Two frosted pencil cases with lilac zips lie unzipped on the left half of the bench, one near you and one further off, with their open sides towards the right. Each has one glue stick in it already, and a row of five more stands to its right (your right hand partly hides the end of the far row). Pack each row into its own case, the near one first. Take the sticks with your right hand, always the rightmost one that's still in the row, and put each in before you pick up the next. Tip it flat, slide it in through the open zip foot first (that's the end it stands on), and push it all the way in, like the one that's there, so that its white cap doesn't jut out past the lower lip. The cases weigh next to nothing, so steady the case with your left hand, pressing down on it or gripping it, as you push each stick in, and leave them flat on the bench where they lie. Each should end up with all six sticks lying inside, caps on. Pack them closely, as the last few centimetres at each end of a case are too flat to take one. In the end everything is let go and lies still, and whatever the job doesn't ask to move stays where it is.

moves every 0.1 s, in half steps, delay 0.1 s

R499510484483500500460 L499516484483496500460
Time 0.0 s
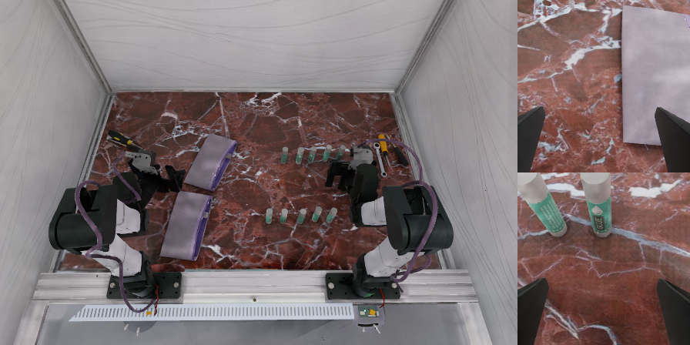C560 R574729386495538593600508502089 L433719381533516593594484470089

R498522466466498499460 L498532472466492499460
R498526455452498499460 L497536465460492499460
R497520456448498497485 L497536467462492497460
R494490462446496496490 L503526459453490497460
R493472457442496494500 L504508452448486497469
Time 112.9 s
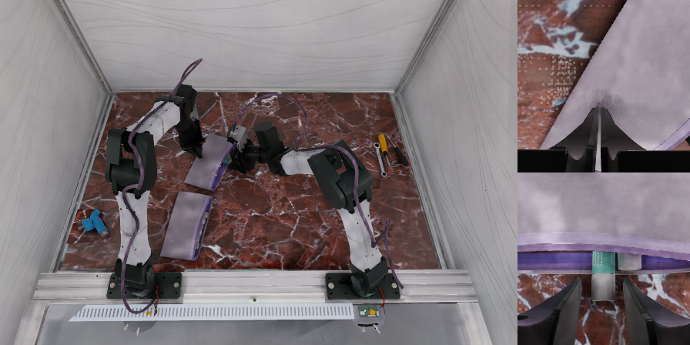C560 R478732398415545527533506594034 L454729402515597520597481516000

R545448504514502503500 L499512499
R541444508514502506500 L499512499
R534446512514504506500 L499512499
R508466520510506502473 L499512499
R487488524504508499473 L499512499
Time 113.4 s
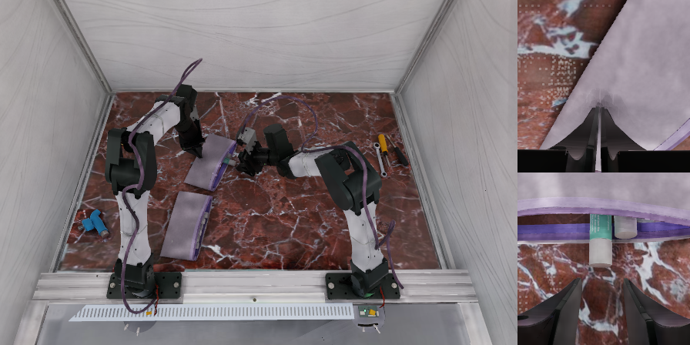C560 R485732396415545528535507593030 L454729402515597520597481516000

R474494525501506499481 L499512499
R467498529500506497500 L499512499
R460498530500506497500 L499512499
R460494530502506496500 L499512499
R464488532503506497500 L499512499
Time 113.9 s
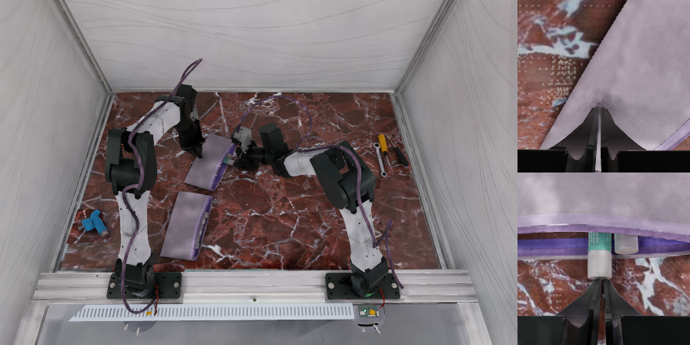C560 R480733398415545528535507593003 L454729402515597520597481516000

R469488529503506497500 L499512499
R481490526503506497500 L499512499
R487490524503506497500 L499512499
R515472522500512497500 L499512499
R539456518499516499500 L499512499
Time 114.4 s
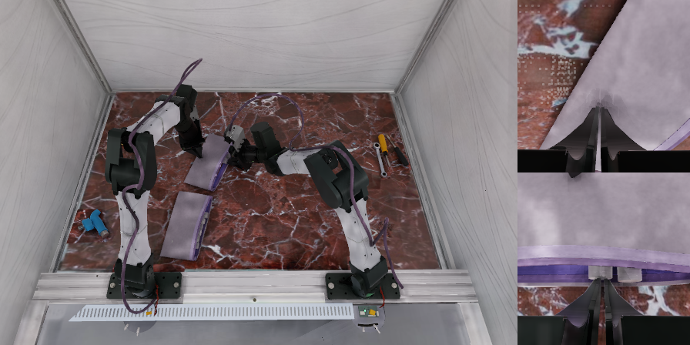C560 R475733399415545528535506594003 L454729402515597520597481516000

R552454511486526497500 L499512499
R559452502475536494500 L499512499
R564444503466542493500 L499512499
R566442500462546492500 L499512499
R571448494455546490500 L499512499
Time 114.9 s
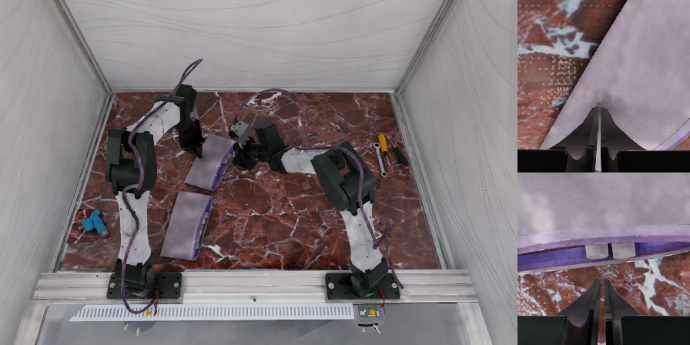C560 R481730398420550532546517587003 L454729402515597520597481516000

R572452489454546489500 L499512499
R571450488452544490500 L499512499
R568442491454544492500 L499512499
R565432496458542493534 L499512499
R565424499460542496534 L499512499
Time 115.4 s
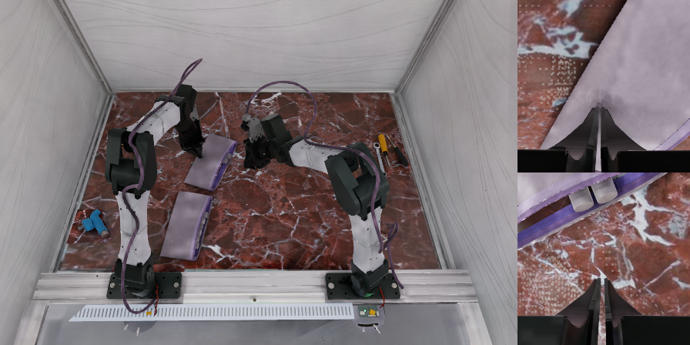C560 R492729393431565531565538566007 L454729402515597520597481516000

R565424499462542495524 L499512499
R568426496460542496500 L499512499
R574424496462544495500 L499512499
R581422495461546493500 L499512499
R586418495462546492500 L499512499
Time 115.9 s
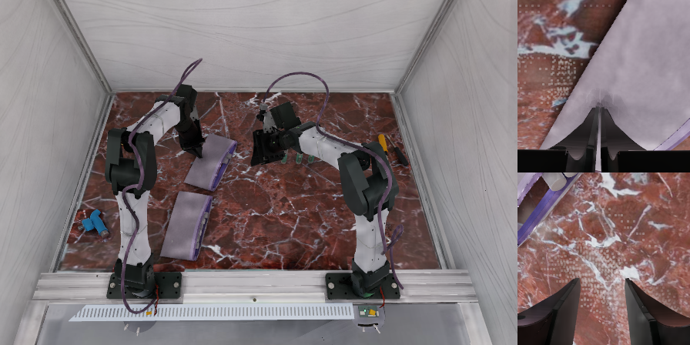C560 R502723391439574527578550538036 L454729402515597520597481516000

R588416497463546490500 L499512499
R589418493463546490500 L499512499
R591422488462546489500 L499512499
R591426486459546489500 L499512499
R594430486459544489500 L499512499
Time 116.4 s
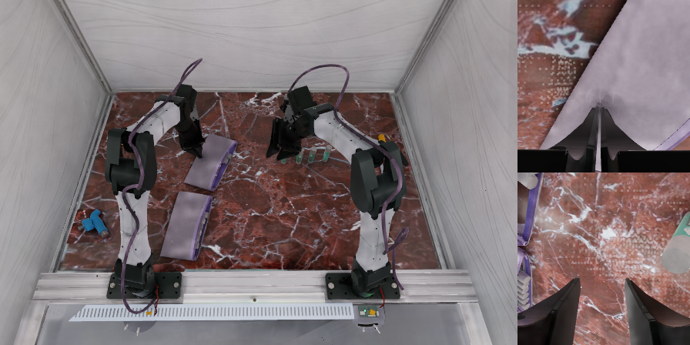C560 R516715391448582523585553504036 L454729402515597520597481516000

R594438486458544487500 L499512499
R594452483455542487500 L499512499
R594470480449542487500 L499512499
R593484479445540489500 L499512499
R593492479442542488500 L499512499
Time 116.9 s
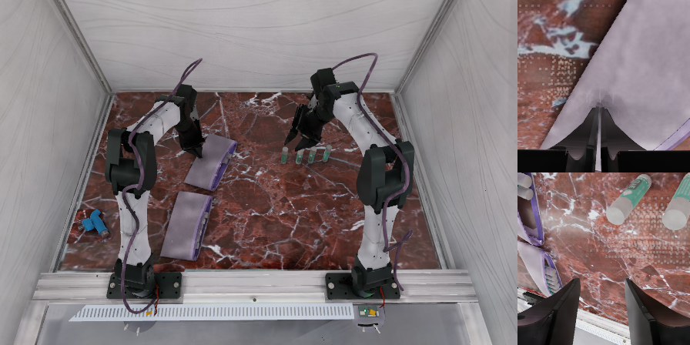C560 R530704393455587518583549472036 L454729402515597520597481516000

R591490477445542489500 L499512499
R587492478447542490500 L499512499
R587492478448542489500 L499512499
R581500487451544492500 L499512499
R578506490454544492500 L499512499
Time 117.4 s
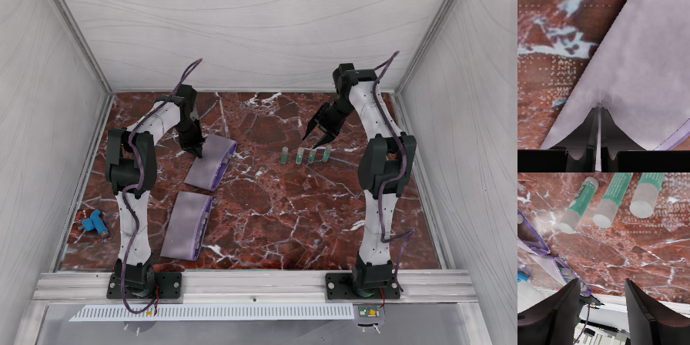C560 R544705395460591506572536441036 L454729402515597520597481516000

R570518492459548495500 L499512499
R562522496462552497500 L499512499
R543512493472538496500 L499512499
R534516492472540499500 L499512499
R529520492470540501500 L499512499
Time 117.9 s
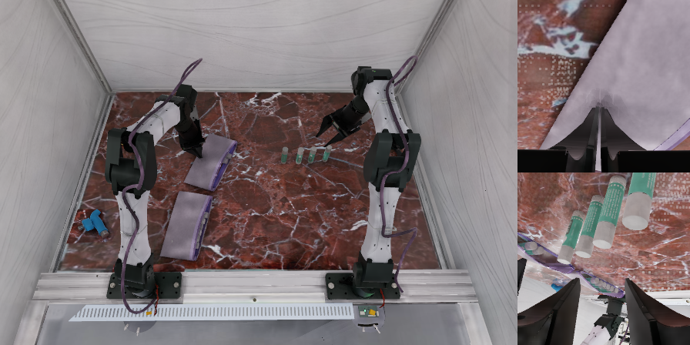C560 R555709398461592502553524419036 L454729402515597520597481516000

R526518489472534502500 L499512499
R526520489470536503500 L499512499
R526522489470536503500 L499512499
R523518489472536502500 L499512499
R516512485477526502500 L499512499
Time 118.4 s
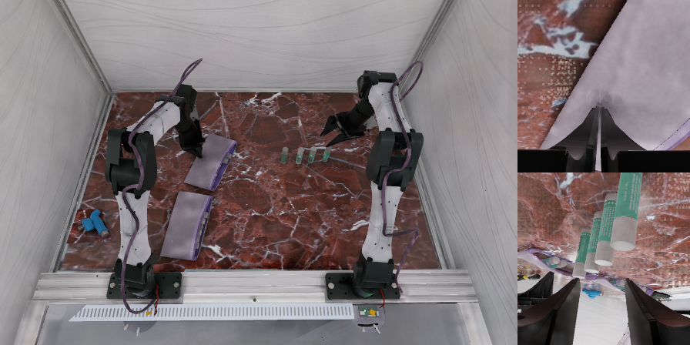C560 R558712400460592501535516408036 L454729402515597520597481516000

R515510483477522502500 L499512499
R516512482479518501500 L499512499
R519512482479518501500 L499512499
R522514482479518501500 L499512499
R520512481479516501500 L499512499
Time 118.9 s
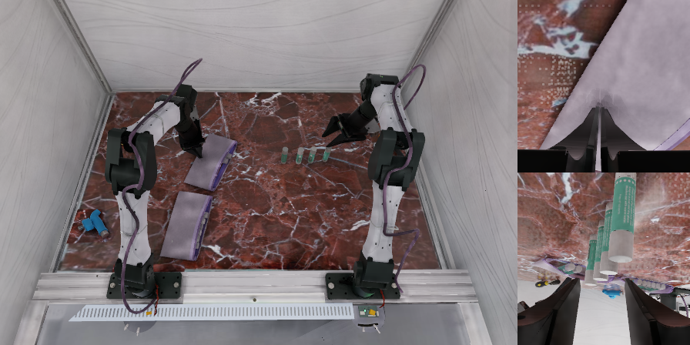C560 R559714401460592501524511403036 L454729402515597520597481516000

R516510479482512501500 L499512499
R512506478484508501500 L499512499
R508502476484504501500 L499512499
R508500476487504501500 L499512499
R508498476487504501500 L499512499
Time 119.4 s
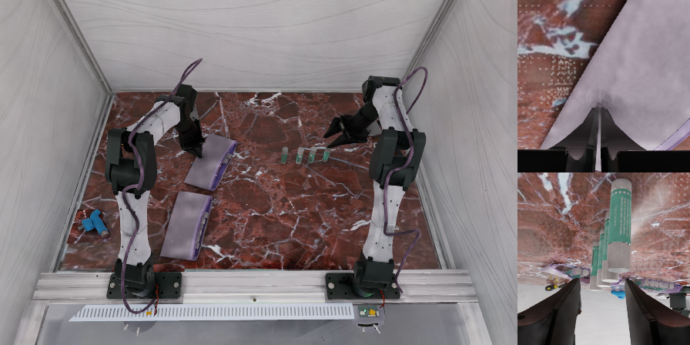C560 R561716401460592500519508402036 L454729402515597520597481516000

R508498476487504501500 L499512499
R508496479487502501500 L499512499
R505494482490502501500 L499512499
R502494484493500501500 L499512499
R499496493 L499512499
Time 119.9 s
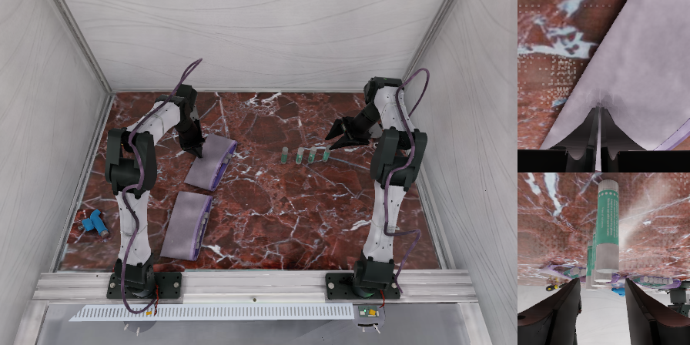C560 R562716399459591496517504402036 L454729402515597520597481516000

L499512499
L499512499
L499512499
L499512499
R500498503 L499512499
L499512499
R500498503 L499512499
L499512499
L499512499
L499512499
R500512508 L499512499
R500528514506500500500 L499512499
R500536511 L499512499
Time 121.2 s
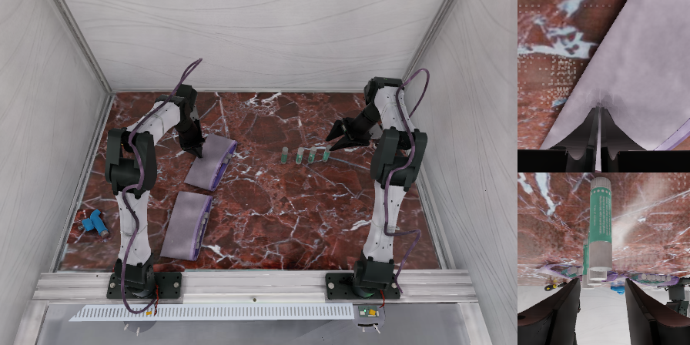C560 R562716398459591495517502401036 L454729402515597520597481516000

R500546506 L499512499
R499542499 L499512499
R499532499499500499500 L499512499
R499520501 L499512499
R499516499 L499512499
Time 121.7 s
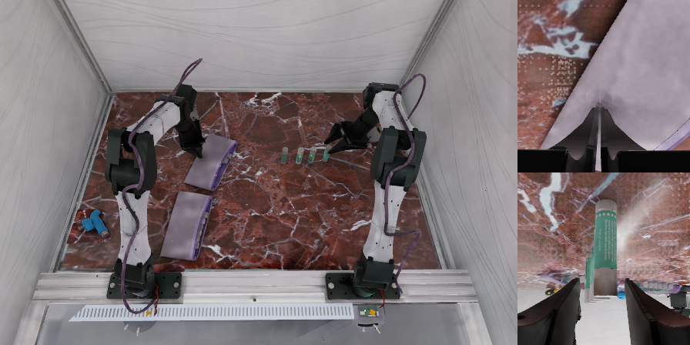C560 R562721399459591496517504402036 L454729402515597520597481516000

R499514496497500500473 L499512499
R499514493496500501473 L499512499
R499512490494500500482 L499512499
R497510489493500501492 L499512499
R498498486492500500492 L499512499
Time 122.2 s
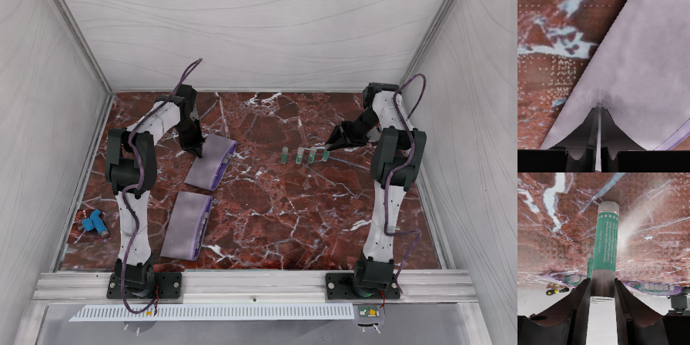C560 R562721400459591497517505402019 L454729402515597520597481516000

R496484482490500501492 L499512499
R498468483492498500490 L499512499
R499452490 L499512499
R496444501509488497490 L499512499
R493450507517480498490 L499512499
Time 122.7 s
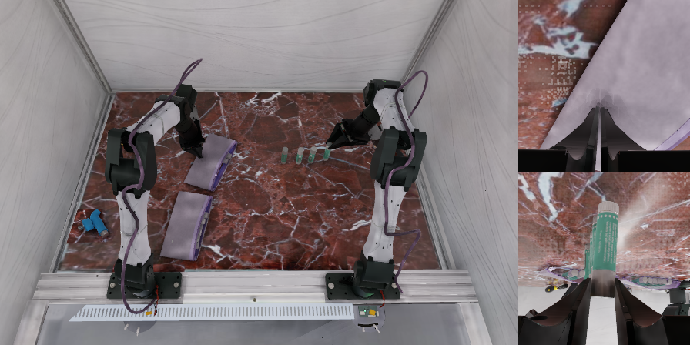C560 R562716399459591496517504402019 L454729402515597520597481516000

R486460508526470495490 L499512499
R481458512533464494490 L499512499
R471456519541460491490 L499512499
R467450526548456490490 L499512499
R465444533555458489490 L499512499
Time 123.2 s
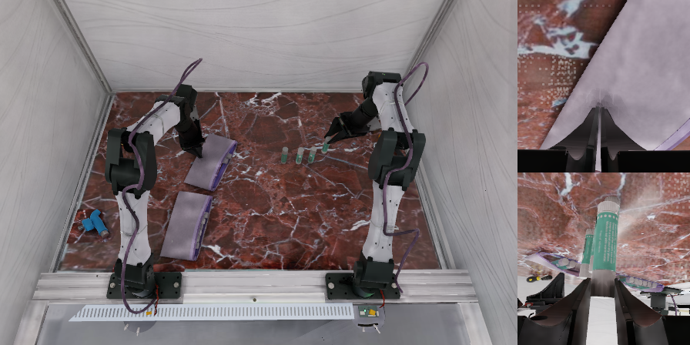C560 R560712401459591501530514405019 L454729402515597520597481516000

R464436537561458489490 L499512499
R461432537564460489490 L499512499
R457440533564460489490 L499512499
R451454524561458489490 L499512499
R448464524560458488490 L499512499
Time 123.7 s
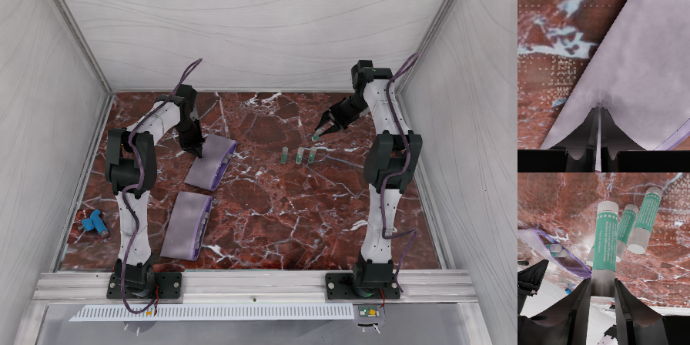C560 R551705405459590516553538424019 L454729402515597520597481516000

R444468522561458489490 L499512499
R441466520564458489490 L499512499
R439466514565458491490 L499512499
R435464512565458491490 L499512499
R432466509567458492490 L499512499
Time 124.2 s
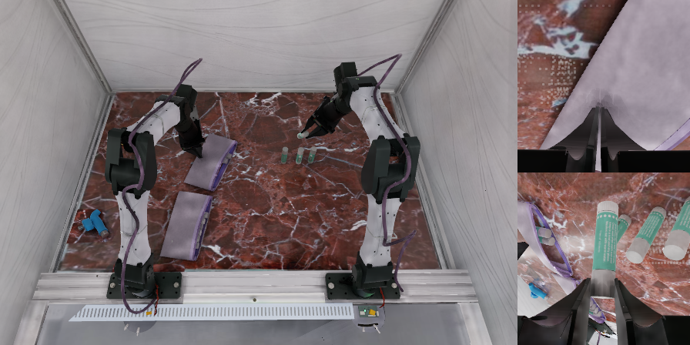C560 R539705404455585527570552451018 L454729402515597520597481516000

R429470506565458493490 L499512499
R429478501564456495490 L499512499
R431480499564456495490 L499512499
R432484498565456496490 L499512499
R434486497564456498490 L499512499
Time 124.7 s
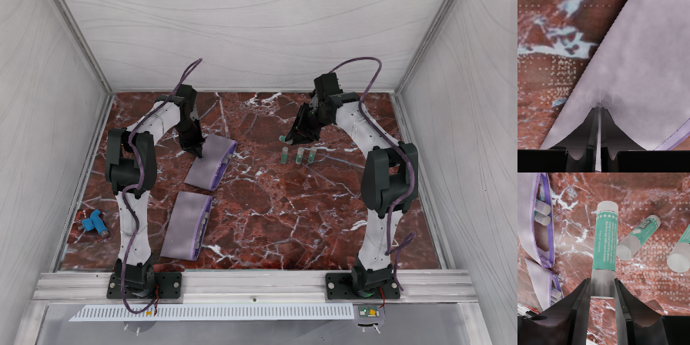C560 R526707399449579534580559485018 L454729402515597520597481516000

R435488495564458498490 L499512499
R438490498562458499490 L499512499
R439494497562458499490 L499512499
R441494498564458500490 L499512499
R442496500564456503490 L499512499
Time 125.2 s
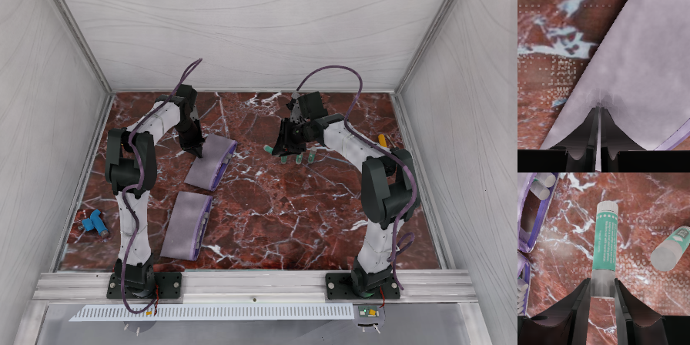C560 R516714392441573536581556519018 L454729402515597520597481516000

R441492501564456503490 L499512499
R439490505565454505490 L499512499
R439486505566454506490 L499512499
R440484510568454508490 L499512499
R442484514568454508490 L499512499
